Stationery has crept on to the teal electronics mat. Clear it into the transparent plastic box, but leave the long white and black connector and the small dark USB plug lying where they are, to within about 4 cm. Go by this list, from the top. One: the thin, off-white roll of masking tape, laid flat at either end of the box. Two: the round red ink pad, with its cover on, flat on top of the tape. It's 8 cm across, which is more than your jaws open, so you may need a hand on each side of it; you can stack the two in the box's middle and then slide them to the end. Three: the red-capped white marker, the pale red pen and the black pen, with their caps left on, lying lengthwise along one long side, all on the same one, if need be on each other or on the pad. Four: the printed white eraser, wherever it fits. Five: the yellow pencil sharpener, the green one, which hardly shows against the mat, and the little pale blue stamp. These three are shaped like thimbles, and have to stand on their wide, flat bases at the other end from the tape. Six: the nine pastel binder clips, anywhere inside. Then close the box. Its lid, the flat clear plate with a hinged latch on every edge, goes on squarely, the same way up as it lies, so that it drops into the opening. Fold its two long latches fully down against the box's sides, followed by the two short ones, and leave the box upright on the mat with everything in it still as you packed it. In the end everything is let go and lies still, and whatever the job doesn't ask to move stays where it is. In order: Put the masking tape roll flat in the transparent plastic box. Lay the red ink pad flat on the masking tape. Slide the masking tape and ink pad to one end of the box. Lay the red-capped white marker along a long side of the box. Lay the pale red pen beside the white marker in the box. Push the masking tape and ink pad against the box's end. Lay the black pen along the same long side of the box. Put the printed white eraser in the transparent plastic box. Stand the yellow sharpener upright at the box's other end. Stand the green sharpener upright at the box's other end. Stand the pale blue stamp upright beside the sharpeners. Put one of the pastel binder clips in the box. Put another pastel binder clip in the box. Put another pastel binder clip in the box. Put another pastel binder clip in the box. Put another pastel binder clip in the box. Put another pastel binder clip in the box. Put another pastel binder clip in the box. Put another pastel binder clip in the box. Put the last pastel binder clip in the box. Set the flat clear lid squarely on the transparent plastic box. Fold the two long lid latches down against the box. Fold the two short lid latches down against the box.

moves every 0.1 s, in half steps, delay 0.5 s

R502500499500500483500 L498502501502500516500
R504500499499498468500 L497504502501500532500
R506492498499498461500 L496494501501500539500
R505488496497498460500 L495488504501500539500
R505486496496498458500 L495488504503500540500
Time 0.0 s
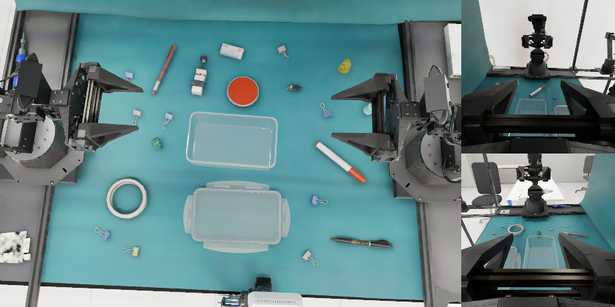C576 R543668307400504505505502600064 L458663308600493496496497400064

R504486499498498457500 L494488505501500539500
R506492501499500456500 L495490504503500540500
R504492499499500456500 L495490504501500542500
R504490499498500457500 L494488502501500542500
R505490496498498457500 L495490504501500542500
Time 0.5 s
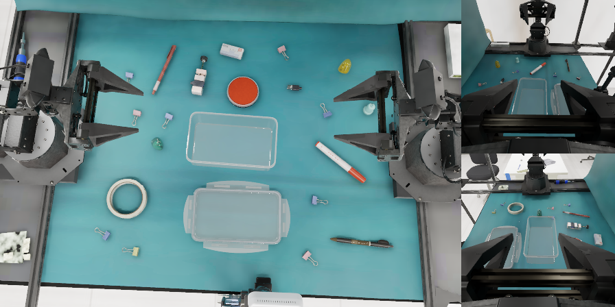C576 R545669306406533503504502600064 L458666308597523496496498400064

R505490496498500457500 L494488502503500540500
R505490496498500457500 L495488504501500539500
R505490496498498457500 L494490502503500540500
R505488496498498457500 L494490502503500540500
R506490495498500457500 L492488503501500539500
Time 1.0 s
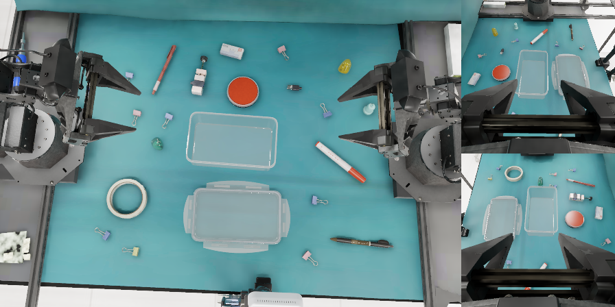C576 R547669306425566502504501600064 L456667309581558496496499400064

R506488498498500457500 L493486500501500539500
R506486495499500458500 L493488500503500540500
R508486497499500458500 L491488502503500540500
R508488497499500458500 L493488500501500539500
R506486495499500458500 L492488499501500539500
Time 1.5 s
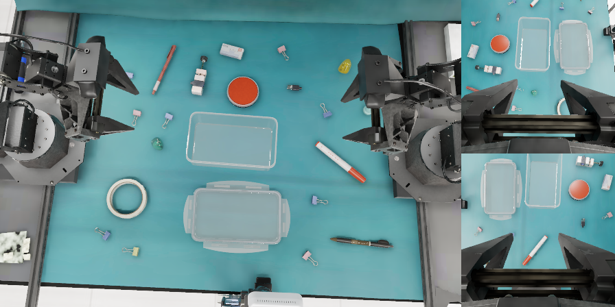C576 R549669305450586500503501600064 L455668309560580497496499400064

R509486496499500458500 L492488499503498540500
R509486496501500457500 L492488499503498540500
R508486497501500474500 L490488497501500539500
R503486498500500490500 L492486499501500539500
R500486497 L493486498501502524500
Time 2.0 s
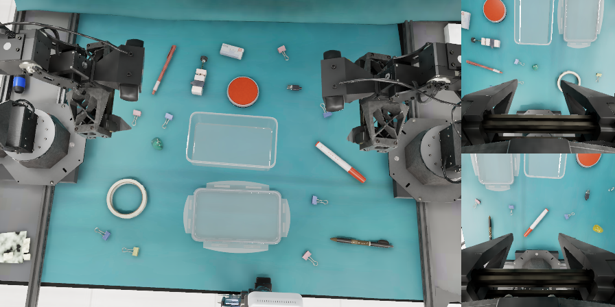C576 R550668305482598499502501600064 L453669310530596499496500400064

R499488498 L496486498502500509500
R502490499 L496484498
R502488499 L498484497
R502490499 L496484495
R502494499 L496486495
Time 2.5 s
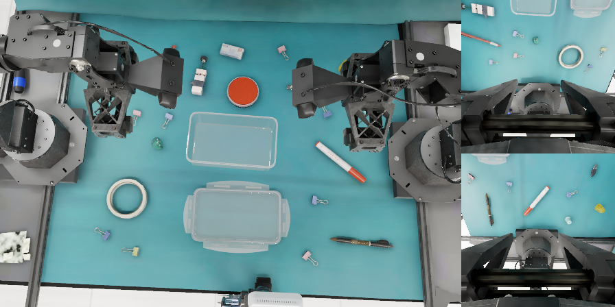C576 R551668304502600499502501600064 L452669310498600500497500400064

L498488497
L496488498
L497492500
L497496500
hold
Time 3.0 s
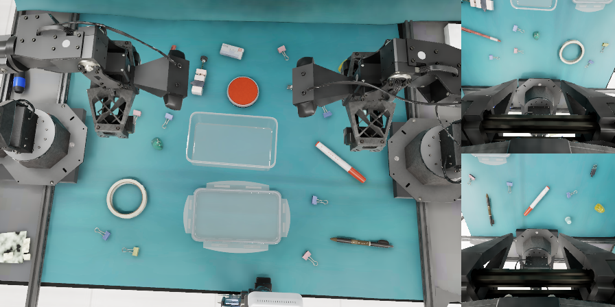C576 R551667304501600499502501600064 L452669310497600501497501400064

hold
hold
hold
L493526490500498500500
L481552482500492500500
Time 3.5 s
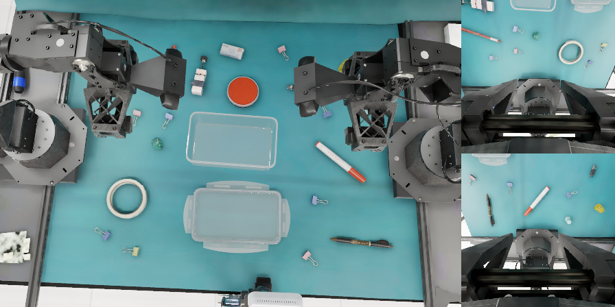C576 R552667304501600499502501600064 L452667310498600501497501400064

L475572474498490501490
L474580472498490501490
L471582472500492503494
L477560480500494503500
L477562480500494503493
L476570478500492503493
L471582472500490503500
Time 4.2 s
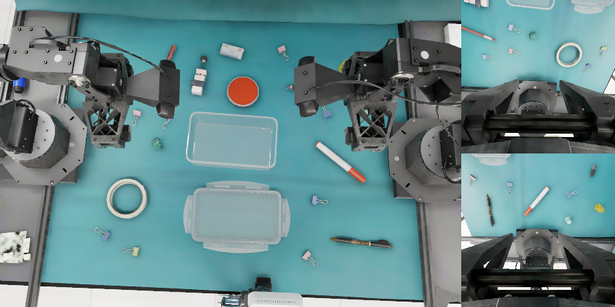C576 R551667304501600499502501600064 L449677306500600501504501400055

L477562480500494503500
L477562480500494503493
L474570479500490503493
L471580474501490504500
L477560482502494503500
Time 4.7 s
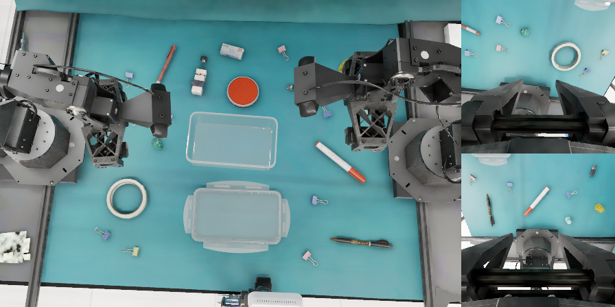C576 R551667304501600499502501600064 L444690301500600500510500401048

L476564481502494503493
L474568482501492504493
L475568484501494504500
L478562487501494504500
L482550489502496506500
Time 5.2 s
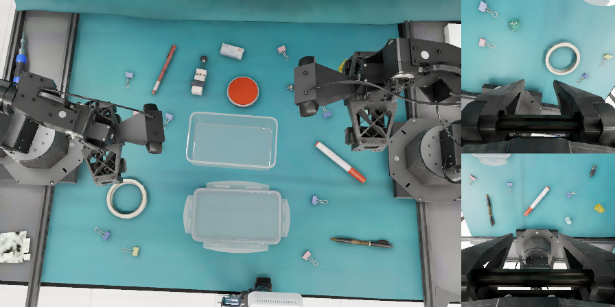C576 R551667304501600499502501600064 L439703295500600500516500401042

L486544495502498506500
L487540500502500506500
L488538501
L487534502502498506500
L488532501502498506500
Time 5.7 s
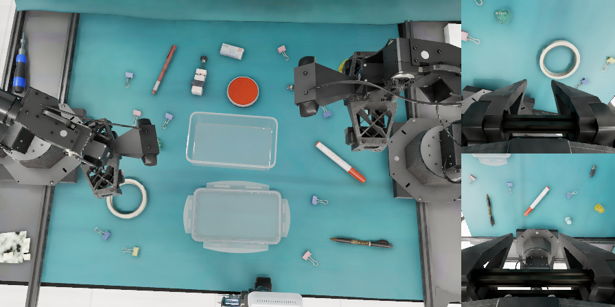C576 R551667304501600499502501600064 L436713291502600500522499402036

L487532502502498506500
L490532503502500506500
L490530503502500506500
L488524504502500506500
L488518504502500506500
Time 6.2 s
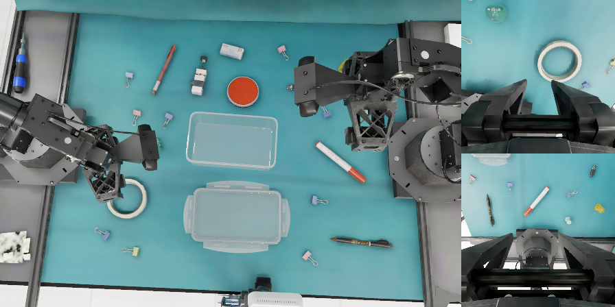C576 R551667304501600499502501600064 L435718290502600499522499403036

L488514504502500506500
L488514504502500506500
L488514504502500506500
L488514504504500505500
L491510502
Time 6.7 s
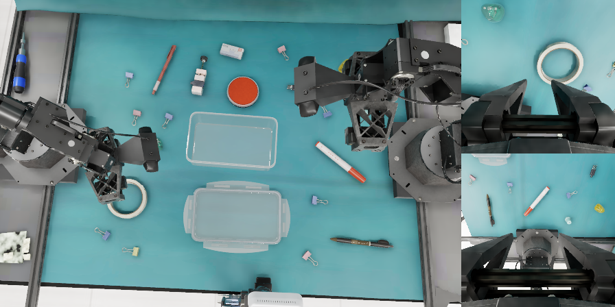C576 R551667304501600499502501600064 L435721290502600499523499403036

L495506504
L500504503
hold
hold
hold
hold
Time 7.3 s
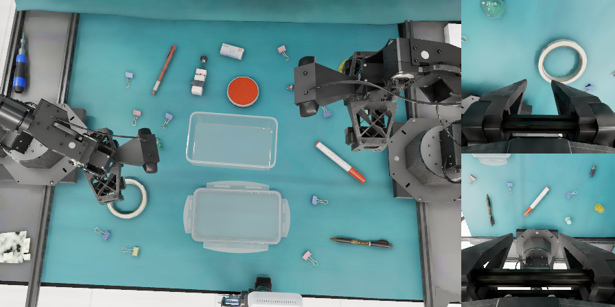C576 R551667304501600499502501600064 L434722290500600500523500403036

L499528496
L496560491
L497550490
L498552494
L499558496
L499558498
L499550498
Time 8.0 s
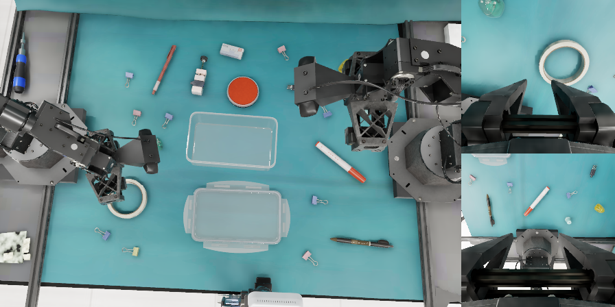C576 R551667304501600499502501600064 L434727290499600501523501403036

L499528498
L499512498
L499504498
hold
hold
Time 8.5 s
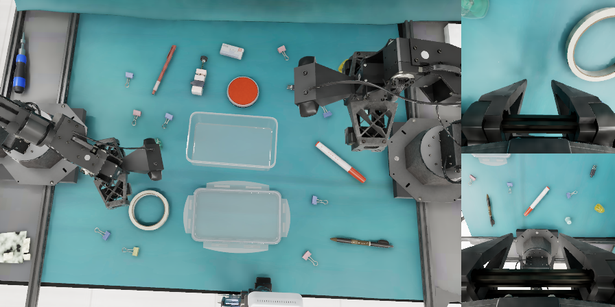C576 R551667304501600499502501600064 L433739290499600501523501403036

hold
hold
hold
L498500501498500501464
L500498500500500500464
